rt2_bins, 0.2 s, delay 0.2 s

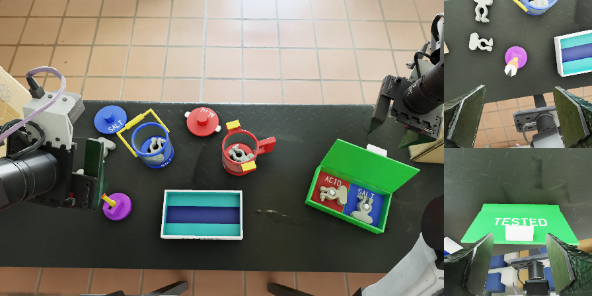R 362 -315 147, 5 1 -100, -39 -92 -3, 66. L 232 270 238, 51 -10 -85, -20 -98 -1, 83. Camera 102 30 702, 38 1 -93, 1 -100 0

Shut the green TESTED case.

0 127 128 128 128 129 128 63 128 128 128 128 128 128 11
